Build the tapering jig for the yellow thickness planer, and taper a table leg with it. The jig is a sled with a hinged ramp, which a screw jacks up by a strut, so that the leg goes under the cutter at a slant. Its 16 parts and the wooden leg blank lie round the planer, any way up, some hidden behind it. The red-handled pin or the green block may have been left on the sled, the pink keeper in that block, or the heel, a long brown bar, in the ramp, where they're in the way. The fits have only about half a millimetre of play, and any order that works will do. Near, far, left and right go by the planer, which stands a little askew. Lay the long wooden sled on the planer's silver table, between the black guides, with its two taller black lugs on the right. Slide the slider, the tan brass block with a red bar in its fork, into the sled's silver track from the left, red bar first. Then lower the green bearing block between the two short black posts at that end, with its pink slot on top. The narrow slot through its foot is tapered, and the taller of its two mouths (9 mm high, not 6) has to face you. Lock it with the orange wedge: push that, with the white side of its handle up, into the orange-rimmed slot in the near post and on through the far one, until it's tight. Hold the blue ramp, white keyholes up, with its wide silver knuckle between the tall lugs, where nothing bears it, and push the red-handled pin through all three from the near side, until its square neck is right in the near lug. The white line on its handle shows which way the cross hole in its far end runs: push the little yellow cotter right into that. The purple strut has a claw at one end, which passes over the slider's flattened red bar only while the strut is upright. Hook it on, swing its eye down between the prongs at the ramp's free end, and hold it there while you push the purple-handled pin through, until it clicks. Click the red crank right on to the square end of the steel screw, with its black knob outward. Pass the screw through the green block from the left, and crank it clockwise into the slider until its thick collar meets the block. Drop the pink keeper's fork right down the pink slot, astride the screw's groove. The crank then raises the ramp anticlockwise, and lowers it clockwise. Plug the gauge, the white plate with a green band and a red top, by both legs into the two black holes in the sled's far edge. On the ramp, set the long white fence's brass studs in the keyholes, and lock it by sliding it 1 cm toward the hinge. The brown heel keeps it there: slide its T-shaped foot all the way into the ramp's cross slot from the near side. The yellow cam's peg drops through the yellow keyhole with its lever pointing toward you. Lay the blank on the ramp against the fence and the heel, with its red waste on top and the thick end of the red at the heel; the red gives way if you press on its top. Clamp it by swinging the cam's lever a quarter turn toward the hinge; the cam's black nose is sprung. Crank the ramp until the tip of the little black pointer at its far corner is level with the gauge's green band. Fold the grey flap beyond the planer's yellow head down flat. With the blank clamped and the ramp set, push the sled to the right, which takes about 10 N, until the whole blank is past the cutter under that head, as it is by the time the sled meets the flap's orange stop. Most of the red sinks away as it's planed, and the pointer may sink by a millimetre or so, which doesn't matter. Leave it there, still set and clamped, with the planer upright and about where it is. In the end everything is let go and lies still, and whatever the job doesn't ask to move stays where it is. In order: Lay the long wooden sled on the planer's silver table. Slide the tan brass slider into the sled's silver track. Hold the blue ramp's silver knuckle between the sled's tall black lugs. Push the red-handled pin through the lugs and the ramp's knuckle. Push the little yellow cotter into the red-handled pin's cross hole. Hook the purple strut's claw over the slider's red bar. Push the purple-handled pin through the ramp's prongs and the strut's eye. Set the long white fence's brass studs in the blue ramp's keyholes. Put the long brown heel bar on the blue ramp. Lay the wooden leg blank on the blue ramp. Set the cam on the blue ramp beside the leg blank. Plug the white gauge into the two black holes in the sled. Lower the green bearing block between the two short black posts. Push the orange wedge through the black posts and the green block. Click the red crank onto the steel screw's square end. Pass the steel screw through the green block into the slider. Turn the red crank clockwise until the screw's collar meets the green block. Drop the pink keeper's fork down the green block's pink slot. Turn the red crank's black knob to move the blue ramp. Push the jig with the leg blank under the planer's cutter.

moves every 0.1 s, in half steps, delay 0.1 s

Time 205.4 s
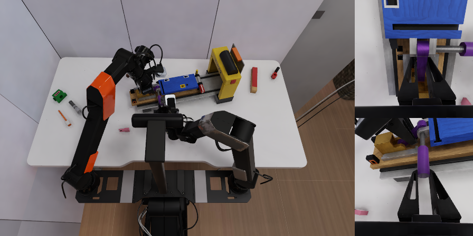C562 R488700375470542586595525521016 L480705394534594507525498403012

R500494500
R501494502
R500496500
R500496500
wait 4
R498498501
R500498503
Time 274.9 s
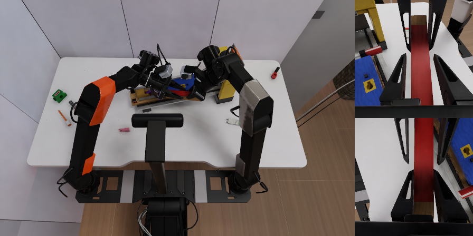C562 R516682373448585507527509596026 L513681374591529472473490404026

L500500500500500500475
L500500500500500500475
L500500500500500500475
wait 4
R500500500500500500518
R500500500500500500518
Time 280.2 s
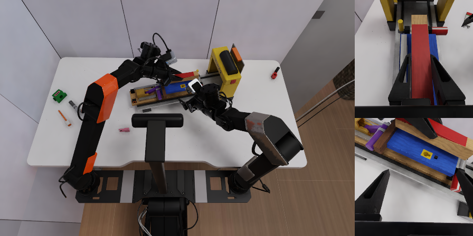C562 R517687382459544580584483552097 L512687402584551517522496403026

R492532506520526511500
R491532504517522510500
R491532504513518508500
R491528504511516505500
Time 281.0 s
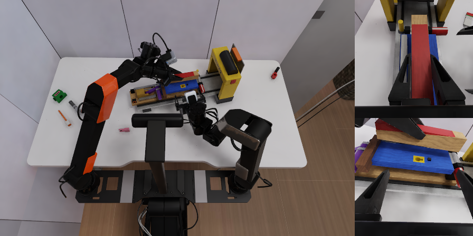C562 R516693385482518597597487521097 L512687402584551517522496403026

R493520500
R497508500
hold
hold
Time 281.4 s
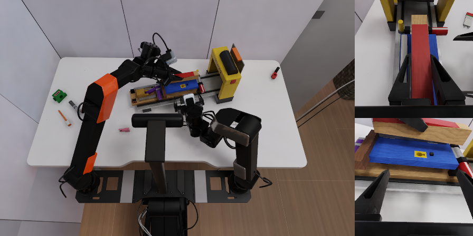C562 R516696385483518597597487520097 L512687402584551517522496403026

hold
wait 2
L497504502503500498490
L493508505507498495490
L494512502
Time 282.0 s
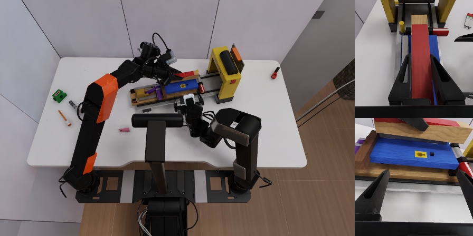C562 R515696385483518597597487520097 L512688403585549519523498403026

L496512498502502499490
L499506498
hold
hold
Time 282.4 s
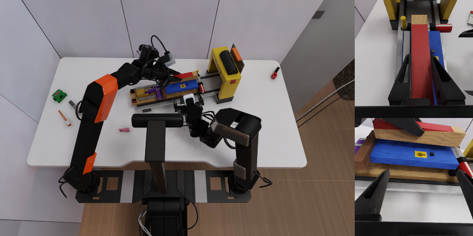C562 R515696385483518597597487520097 L511689403585549520523499403026

hold
hold
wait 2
L502504499
L502508496
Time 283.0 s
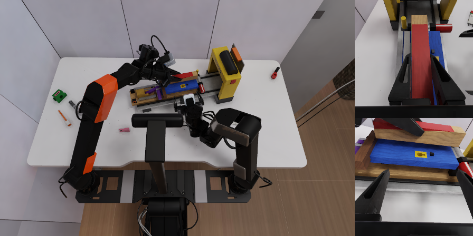C562 R515696385483518597597487520097 L511690403585549520523499403026

L500510497
L499510498
L498510501
L497512502
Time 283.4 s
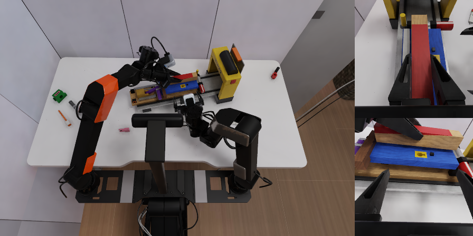C562 R515696385483518597597487520097 L511692403585549520523499403026

L497510502
L493506505
L492504506
L493504505
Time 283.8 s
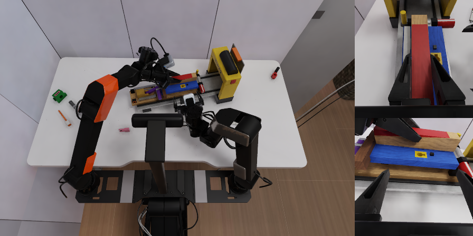C562 R515696385483518597597487520097 L510692403585548520523500403026

L497504502
L498504501
L498504501
L498504501
L498504501
L498504501
L498504501
hold
L500504500
L500506500
L500506500
L500506500
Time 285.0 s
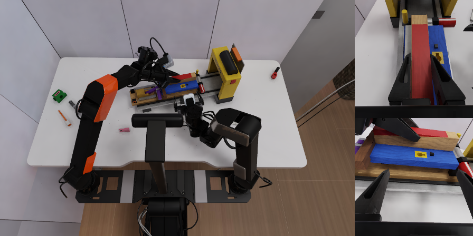C562 R515696385483518597597487520097 L510693403585548520523500403026

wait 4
L500502500500500500515
L502502499500500500515
L500502500500500500513
hold
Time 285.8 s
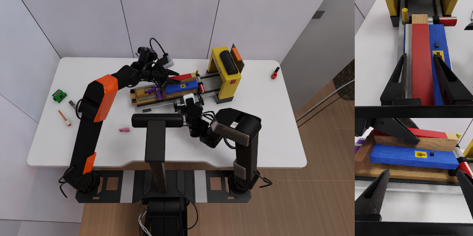C562 R515696385483518597597487520097 L510693404585548520523499403039

hold
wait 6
R526496484496504501500 L496492498
R552490469490506502500 L491484497
R566480461487508502500 L488478496
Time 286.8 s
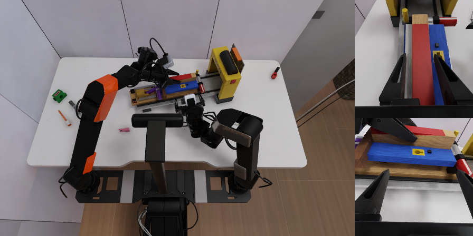C562 R519697382485523596598488518097 L510693403585549520523499403040

R549472473493506505500 L489478498
R552470473496506505460 L483472497500498500500
R561478465491506504460 L478466496498494501500
R569478459488506504460 L473458497498492501500
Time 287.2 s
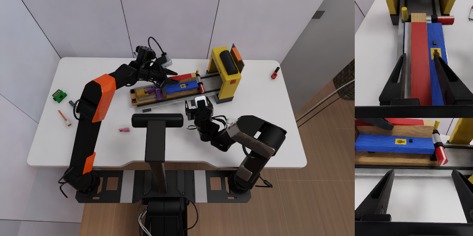C562 R530695376489530595598490515063 L507691402584550519523498403040

R548472471495504506468 L481464497
R548472471495506506481 L474466491498490501500
R556478466491506504493 L465470485495482506500
R566472461491508504500 L459466480493478507500
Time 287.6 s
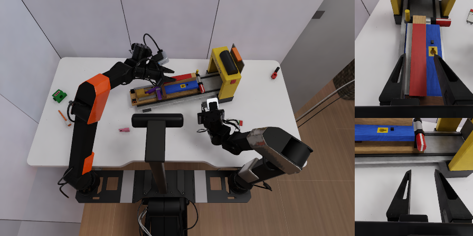C562 R540693369492538592599491512032 L502686401581553524531496405040

R545470474497506507500 L473466485497486502500
R545472474496506508500 L470468482498486501500
R556478466489506505500 L462474480496480505500
R567474460491508504500 L456470475495480506500
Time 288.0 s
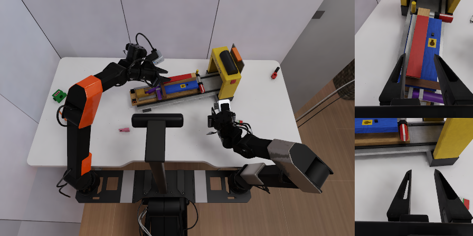C562 R550690363495545589599494509032 L496684399576557532543494410040

R547474472497506507500 L469466480498486501500
R547476472495506506500 L468470478498486501500
R556480466491506504500 L460476477498480504500
R569476459491510504500 L453474472496478505500
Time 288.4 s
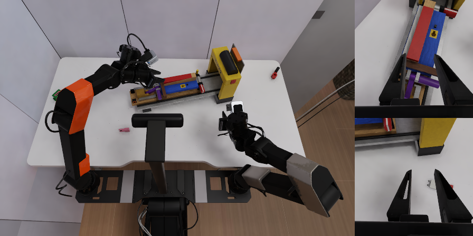C562 R560688357497552586600496505032 L489681396569561539554493416040

R548478471496508505500 L468472476498486501500
R549476473498508504500 L467472474500486500500
R556478466492506503500 L456480472497480502500
R571472462491512504500 L449478465497478502500
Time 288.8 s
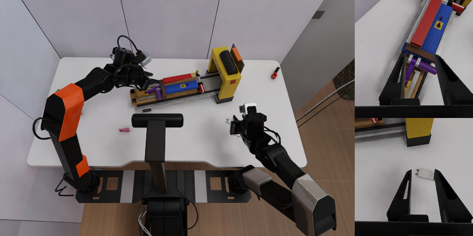C562 R569685351497558582600499504032 L481679392562564546565492424040

R552476476497514502500 L465476474500486500500
R529462507506510501500 L463478472501486502500
R505448531511496502500 L455482470500480503500
R503436547515494504500 L448484463497478502500
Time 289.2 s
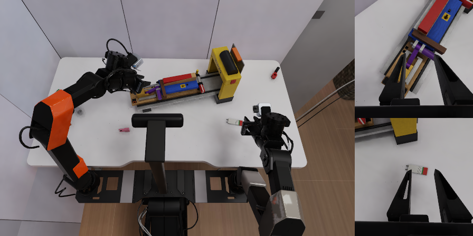C562 R575677350499555583600501501032 L473677387554566552574492433040

R504462534507496503500 L463480472500486500500
R509476545507496503500 L462482470500486500500
R511478561508494504500 L451488468501480502500
R517478573508496504500 L444490461500476503500
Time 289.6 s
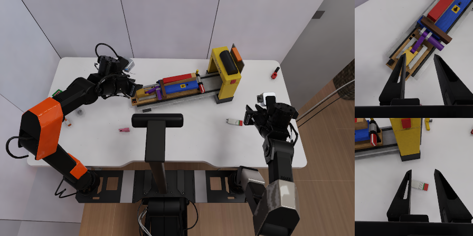C562 R576669359494548587600503505032 L465676383546568558582493443040

R514490551 L462486470500484500500
R518506551501496504500 L461486469502486499500
R523512562503496505500 L450492467503480500500
R533518575503498505500 L443494460501478502500
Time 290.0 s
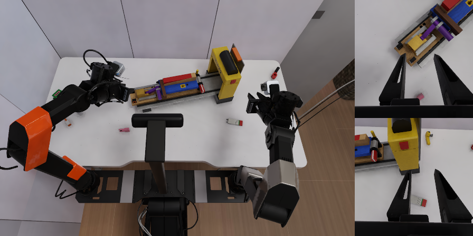C562 R579666370490543590600504509032 L456676378536569563589494455040

R523524550 L461490469502486499500
R526532548496498505500 L461490469503486498500
R529534555499496506500 L449496465503480500500
R537542564500496507500 L440498459503478500500
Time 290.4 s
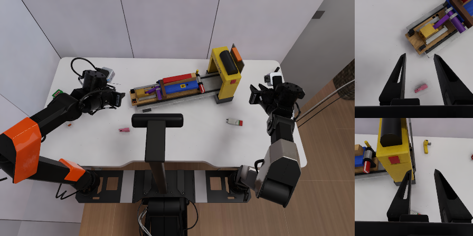C562 R583669380487540591599506512032 L447676372527569567594495467040

R529540545495498506500 L459494470504484499500
R530546543495500506500 L458496468504484499500
R529546548497498507500 L450500464504480499500
R534554556497498509500 L441504458504478499500
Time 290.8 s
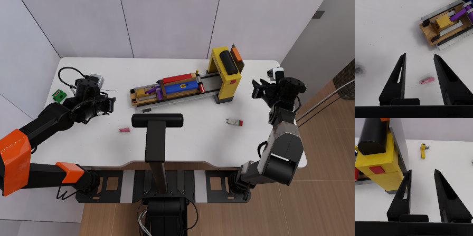C562 R588674390484538591599509514032 L438677367517568571598496480040

R527550539494498509500 L458498468503486498500
R525554539493498507500 L458500468504486499500
R525554546496498508500 L447504466507480500500
R528560554494498509500 L439510457504476499500
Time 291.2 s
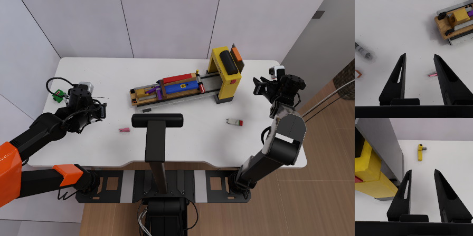C562 R592682398480539590598514516032 L429679361508567574600498492040

R522550538493498507500 L458502468506484498500
R514550541494498509500 L481496484504494499500
R510554549494498509500 L495496493
R510562556492496510500
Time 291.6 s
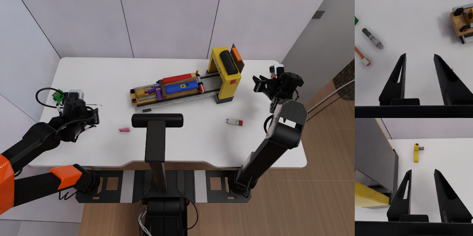C562 R596690406478539589597519516032 L424680357502565576600498499040

R506554540493496507500
R501552543493498507500
R493552553491498508500
R490554563491496508500
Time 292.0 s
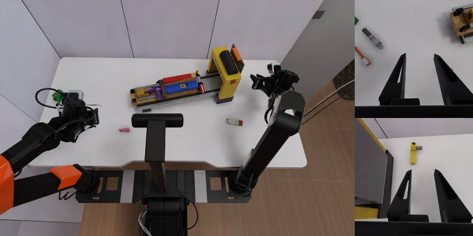C562 R596698415473541587595524518032 L423679357502565576600497499040

R495548542492498506500
R487548541491498504500
R477544550490498507500
R471542559490496507500
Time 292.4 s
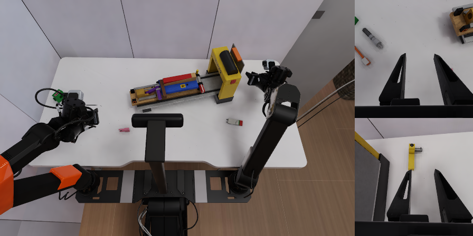C562 R593704425471544585594529518032 L423679357502565576600497499040

R480540541492498506500
R481534533493498505500
R479526529494498502500
R477520530494498502500
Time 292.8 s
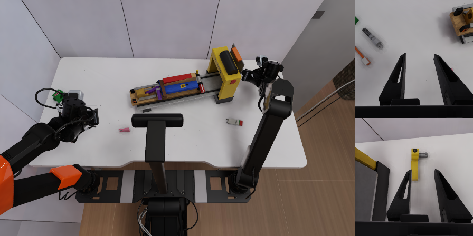C562 R589710432468546583593532518032 L423679357502565576600497499040

R480518524
R487516519
R489514512
R491512511497500502500
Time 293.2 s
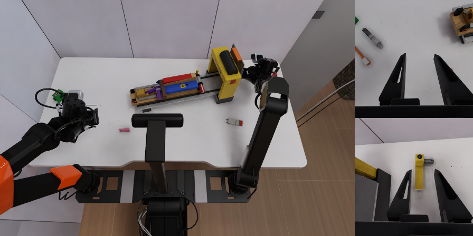C562 R585711436468547582593533518032 L423679357502565576600497499040

R491512511
R491510511497500502500
R491510511
R494508509
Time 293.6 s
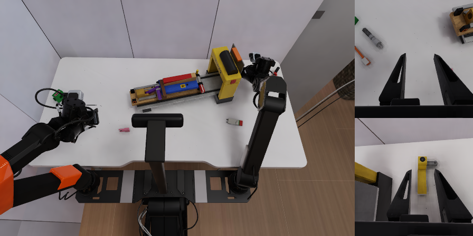C562 R584712438467548581592534517032 L423679357502565576600497499040

R498506504
R500506500
R502504499
R503504500
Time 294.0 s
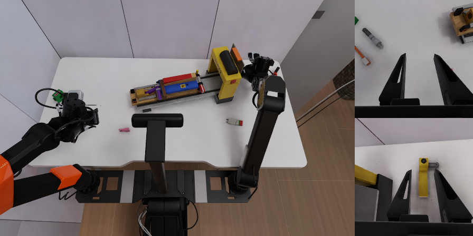C562 R583713439467548581592534517032 L423679357502565576600497499040

hold
hold
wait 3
R497506509498498497500
R494512519497498495500
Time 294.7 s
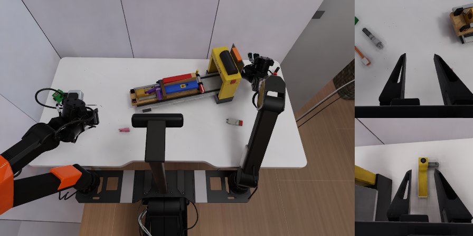C562 R583714439467549581592534517032 L423679357502565576600497499040

R493512522
R491514516498500497500
R494514512
R494510512
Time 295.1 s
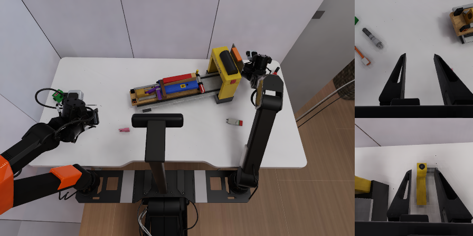C562 R582715443468551580593532516032 L423679357502565576600497499040

R492510513
R495510513
R494510509
R496508505500500500469
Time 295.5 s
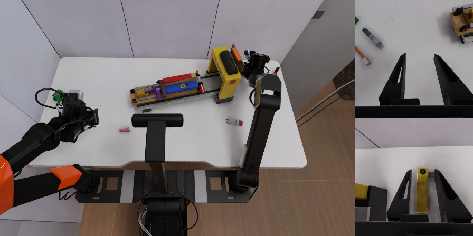C562 R581716445468551580593532517032 L423679357502565576600497499040

R497506502498500501469
R498502501498500501483
R498502501500500500487
R499502498500500500487
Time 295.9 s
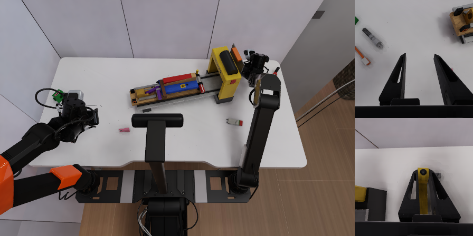C562 R581717446468551580593532517015 L423679357502565576600497499040

R499502498500500500487
hold
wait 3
R502476499 L529500504508508509500
R504452499 L559502508517514520500
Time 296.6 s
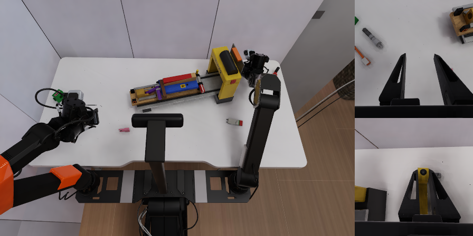C562 R581717445468551580593532516015 L424679357500563578600500500040

R504456499 L558506503510518515500
R520442491506502501490 L560512502507518517495
R535440473502504503490 L558508506512514521495
R541438471504506502490 L561510504511516519500
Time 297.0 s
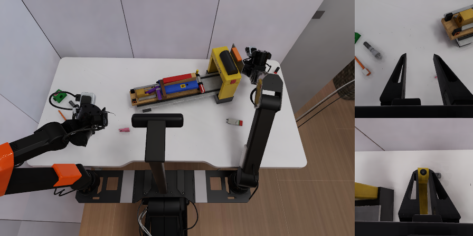C562 R583710443468552579593534515015 L434678358500554584599512492036

R544438465504508502490 L558512503509516520500
R541442457504506502490 L557510504511516519500
R543442450504506502490 L558510506511514519500
R533454467504506499490 L538510503506510515500
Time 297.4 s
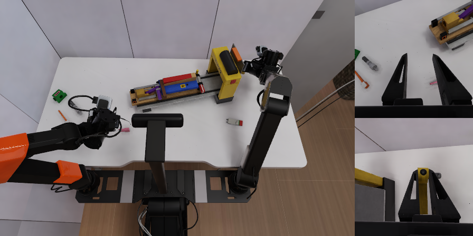C562 R591702435470551580593536511015 L444678359502547588596525485036

R528458463504506499490 L540510501506510515500
R531462449 L547508504511510516500
R537460438503506500490 L557510504513514518500
R532462458504506499490 L538512503506510515500
